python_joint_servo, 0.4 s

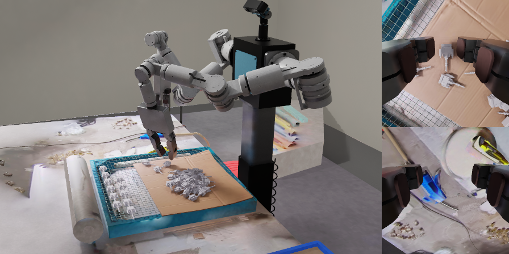R joints 154 -108 -63 -99 121 -142 -11, 364 -435 163, 3 0 -100, 65 76 2, 101. L joints -159 -115 149 -35 -66 96 90, 461 -25 115, -28 -19 -94, -55 84 -1, 53. Camera 983 1742 928, -32 -88 -34, -94 34 0
right.servo_j([2.688, -1.889, -1.107, -1.724, 2.112, -2.474, -0.185])
right.gripper.move(0.101)
left.servo_j([-2.779, -2.015, 2.597, -0.619, -1.158, 1.682, 1.571])
left.gripper.move(0.053)

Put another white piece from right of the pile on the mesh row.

right.servo_j([2.692, -1.894, -1.108, -1.716, 2.112, -2.472, -0.176])
left.servo_j([-2.779, -2.016, 2.604, -0.602, -1.168, 1.673, 1.588])
left.gripper.move(0.052)
